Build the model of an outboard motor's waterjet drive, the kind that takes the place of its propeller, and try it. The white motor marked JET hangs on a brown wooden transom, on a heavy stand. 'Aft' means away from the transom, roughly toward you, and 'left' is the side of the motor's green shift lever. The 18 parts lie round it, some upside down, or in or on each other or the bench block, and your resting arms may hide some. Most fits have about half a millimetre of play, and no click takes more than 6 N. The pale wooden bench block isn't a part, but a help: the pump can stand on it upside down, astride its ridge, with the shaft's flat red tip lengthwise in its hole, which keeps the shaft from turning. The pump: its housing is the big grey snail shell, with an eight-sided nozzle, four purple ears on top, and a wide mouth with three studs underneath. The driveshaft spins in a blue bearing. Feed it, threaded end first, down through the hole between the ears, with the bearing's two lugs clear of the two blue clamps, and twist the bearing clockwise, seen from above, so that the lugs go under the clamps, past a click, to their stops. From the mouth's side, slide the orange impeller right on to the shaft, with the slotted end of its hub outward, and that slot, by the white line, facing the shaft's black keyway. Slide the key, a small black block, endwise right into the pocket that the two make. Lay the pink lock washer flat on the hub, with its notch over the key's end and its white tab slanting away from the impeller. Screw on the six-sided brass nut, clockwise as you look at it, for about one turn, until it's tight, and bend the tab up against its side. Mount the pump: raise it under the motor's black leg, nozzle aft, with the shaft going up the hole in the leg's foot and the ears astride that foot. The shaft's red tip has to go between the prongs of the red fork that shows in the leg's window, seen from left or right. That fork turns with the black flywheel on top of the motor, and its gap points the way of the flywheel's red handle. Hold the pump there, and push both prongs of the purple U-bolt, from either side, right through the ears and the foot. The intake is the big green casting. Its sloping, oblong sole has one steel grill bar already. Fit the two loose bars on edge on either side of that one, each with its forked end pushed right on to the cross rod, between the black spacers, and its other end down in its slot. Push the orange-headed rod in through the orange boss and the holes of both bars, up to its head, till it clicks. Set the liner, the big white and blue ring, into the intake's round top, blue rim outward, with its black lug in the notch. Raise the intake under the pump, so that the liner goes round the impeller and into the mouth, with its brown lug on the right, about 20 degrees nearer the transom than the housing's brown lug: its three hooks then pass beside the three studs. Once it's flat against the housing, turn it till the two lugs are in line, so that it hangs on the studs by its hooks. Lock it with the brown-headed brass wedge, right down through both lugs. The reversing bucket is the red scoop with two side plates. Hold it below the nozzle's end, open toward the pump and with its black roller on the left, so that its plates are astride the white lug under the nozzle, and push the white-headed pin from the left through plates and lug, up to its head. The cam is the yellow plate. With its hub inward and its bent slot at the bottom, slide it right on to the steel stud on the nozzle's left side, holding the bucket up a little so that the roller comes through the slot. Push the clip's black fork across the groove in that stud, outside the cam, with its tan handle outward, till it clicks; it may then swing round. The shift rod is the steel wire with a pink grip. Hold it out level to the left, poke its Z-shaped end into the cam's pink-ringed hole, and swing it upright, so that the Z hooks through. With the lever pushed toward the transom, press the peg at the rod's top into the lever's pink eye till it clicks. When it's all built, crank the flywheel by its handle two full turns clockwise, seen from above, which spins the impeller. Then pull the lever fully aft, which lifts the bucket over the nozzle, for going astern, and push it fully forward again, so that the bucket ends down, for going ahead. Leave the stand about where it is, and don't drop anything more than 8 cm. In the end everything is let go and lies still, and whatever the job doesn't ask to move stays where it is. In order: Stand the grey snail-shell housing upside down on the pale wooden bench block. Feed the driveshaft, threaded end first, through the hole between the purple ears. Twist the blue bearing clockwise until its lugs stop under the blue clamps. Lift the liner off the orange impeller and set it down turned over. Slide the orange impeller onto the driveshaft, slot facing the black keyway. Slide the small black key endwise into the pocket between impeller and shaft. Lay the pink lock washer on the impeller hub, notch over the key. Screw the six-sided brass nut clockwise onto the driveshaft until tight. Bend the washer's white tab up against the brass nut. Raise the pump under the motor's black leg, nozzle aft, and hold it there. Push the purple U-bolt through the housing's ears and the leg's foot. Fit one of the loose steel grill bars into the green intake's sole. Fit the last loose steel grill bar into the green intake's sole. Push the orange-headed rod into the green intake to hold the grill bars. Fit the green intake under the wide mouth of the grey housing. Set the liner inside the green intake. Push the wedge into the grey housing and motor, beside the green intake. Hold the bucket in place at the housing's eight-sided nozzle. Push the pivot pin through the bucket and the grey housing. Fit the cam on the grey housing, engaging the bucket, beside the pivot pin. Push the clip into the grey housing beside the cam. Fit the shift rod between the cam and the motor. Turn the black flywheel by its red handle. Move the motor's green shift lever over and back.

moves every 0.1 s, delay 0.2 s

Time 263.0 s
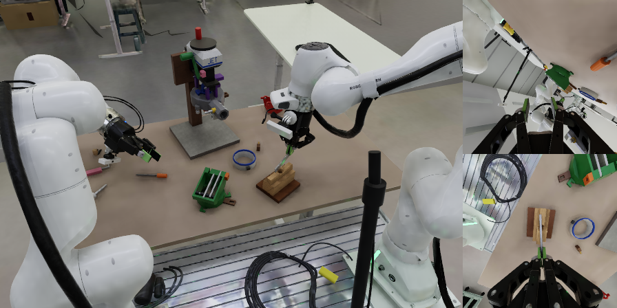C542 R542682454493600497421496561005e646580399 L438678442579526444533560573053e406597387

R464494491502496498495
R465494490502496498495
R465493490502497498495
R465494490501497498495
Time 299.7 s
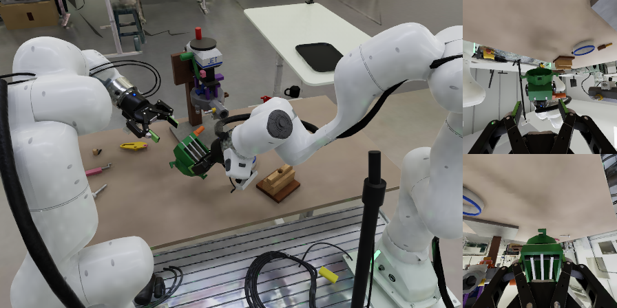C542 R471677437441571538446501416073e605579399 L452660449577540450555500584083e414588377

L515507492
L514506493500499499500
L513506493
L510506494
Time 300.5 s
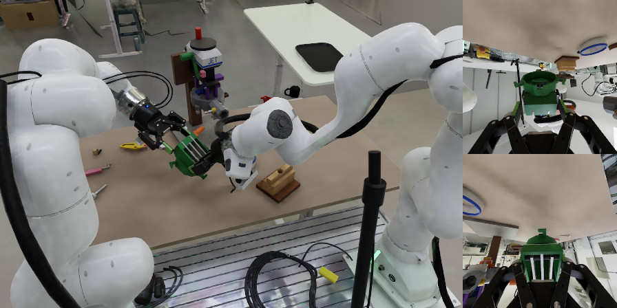C542 R471677437441571538446501416073e605579399 L462666442577539450554501584083e417585372

L506502497
L506502498
L505502499
L504502499
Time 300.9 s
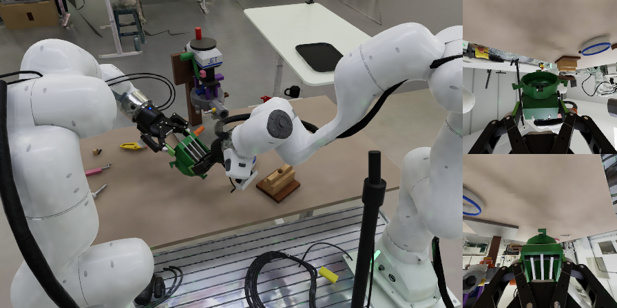C542 R471677437441571538446501416073e605579399 L464667441577539450554501584083e418585372

L503501500
L502500501
L501499502500500500460
L501499501500500500460
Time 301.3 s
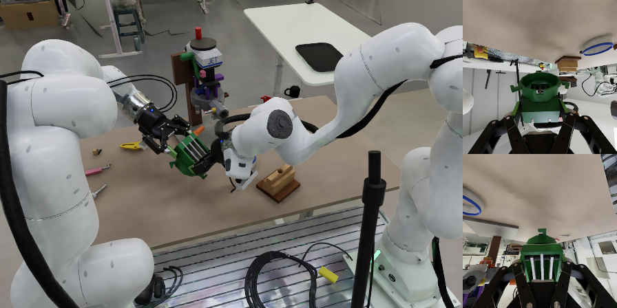C542 R471677437441571538446501416073e605579399 L465668440577539450554500584083e418585371

L501499501500500500460
L500499501500500500460
L500499501500500500460
L500499501500500500460
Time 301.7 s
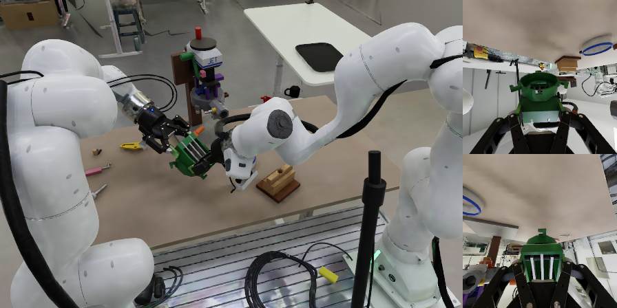C542 R471677437440571538447501416073e605579399 L465667440577539450554500584073e418585371

hold
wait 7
R501501500500500500514
R501501500500500500510
R501501500500500500510
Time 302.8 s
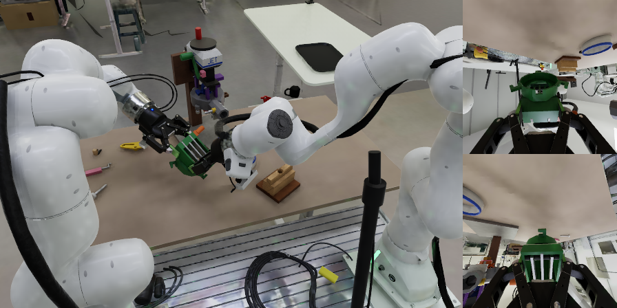C542 R471677437440571538446501416073e605579399 L465667441577539450554500584073e418585371

hold
hold
hold
hold
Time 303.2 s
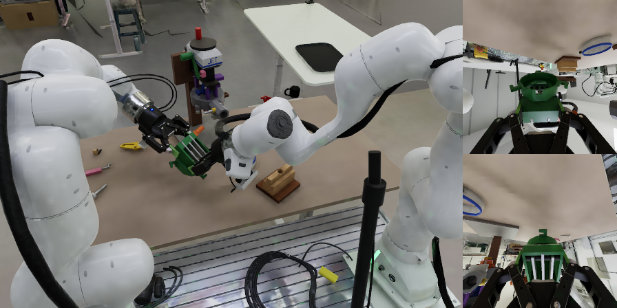C542 R471677438441571539446501416083e605579399 L465667441577539450554501584073e418585371

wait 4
R502497498
R505494496
R510487493
R514484490
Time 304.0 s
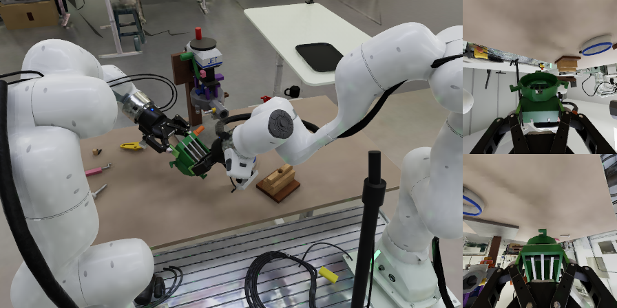C542 R471677437440570538447500416083e607578399 L465667441577539450554501584073e418585371

R517481488
R519481488
R520484499500501499494
R521486508499501498494
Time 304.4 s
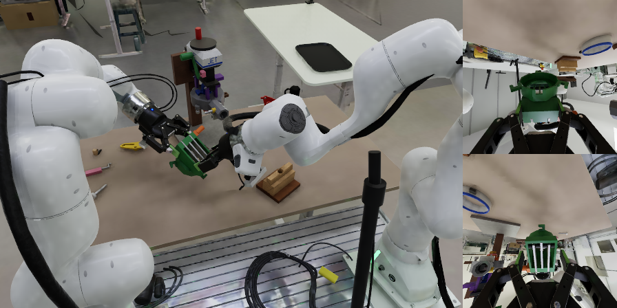C542 R477670433440570538447500415083e616577398 L465667441577539450554500584073e418585371

R521493520497501496483
R520497526496501495487
R517500526497500495489
R516502526496500495485
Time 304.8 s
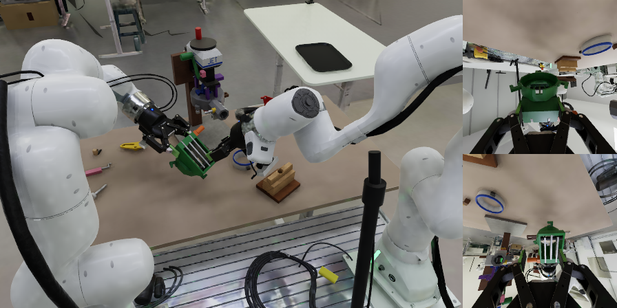C542 R485665439443573538445500417070e627577399 L465667441577539450554500584073e418585371

R518505527495501494486
R519505529495501494486
R510503516497501496492
R509506515496501495486
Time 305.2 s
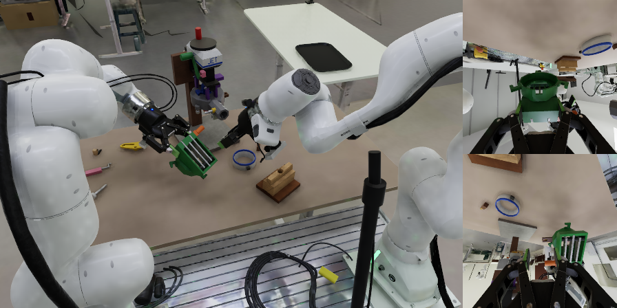C542 R493666451449579535444500417054e631577402 L465667441577539450554500584073e418585371

R512510520494502493486
R517511531493502492489
R509506518496500496500
R508510513496500495488
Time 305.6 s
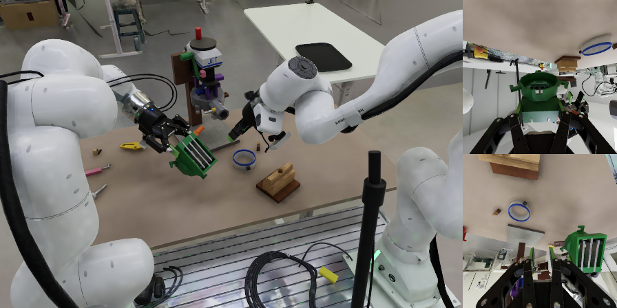C542 R499669460456584531441499419037e632578405 L465667441577539450554500584073e418585371

R512515519494502493487
R516517529492503491490
R507508516495501495500
R507511513495500494494e491502511
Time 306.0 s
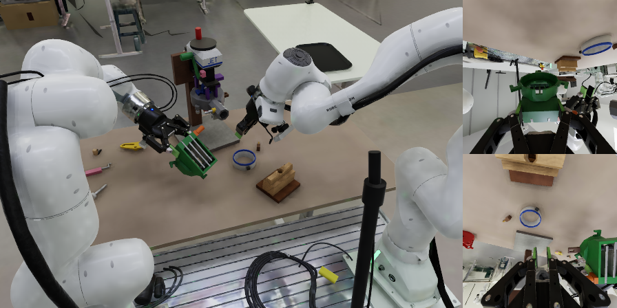C542 R505674469465590526439498421024e630578407 L465667441577539450554500584073e418585371

R512516518494502492494e487502512
R517520528492502490494
R506510515496501495500
R504515510495501494500
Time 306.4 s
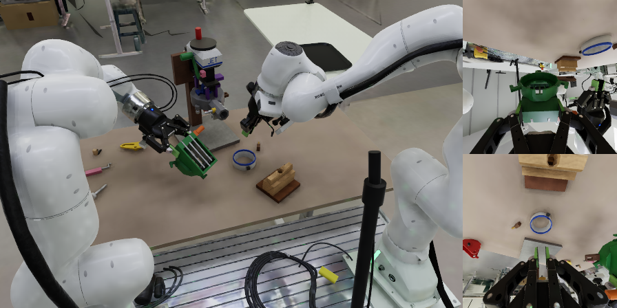C542 R510679477475595519436499423018e626579411 L465667441577539450554500584073e418585371

R509522513492502491500
R514526520491503489500
R508525513492502490500e489513535
R504526505493502491500e495515539
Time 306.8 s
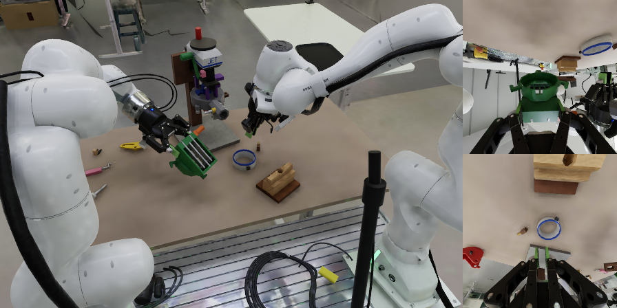C542 R513686482484598512434499425017e620580416 L465667441577539450554500584073e418585371

R501523501494502493500
R500514502496501496500
R500508501498501497500e504512523
R498504498e508511521
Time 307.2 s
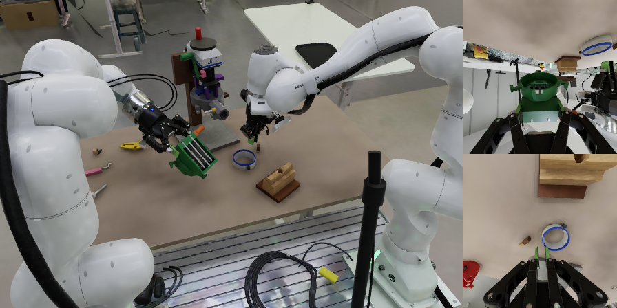C542 R516696484495600503432499427017e618585430 L465667441577539450554500584073e418585371

R498504499499500499500
R500503500499500498500
R498504496e501508512
R497505496499500498500e503511516
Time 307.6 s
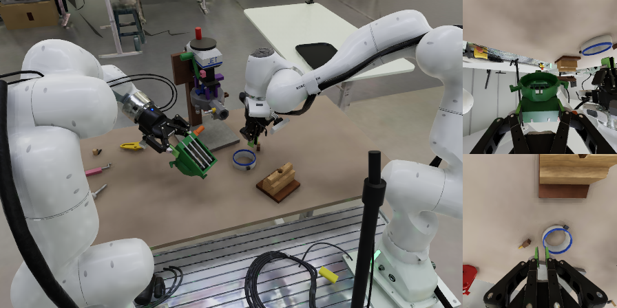C542 R516699484497600501431499427017e620590437 L465667441577539450554500584073e418585371

R498507498498501499500
R500503500
R498499499
R499498499e501502503
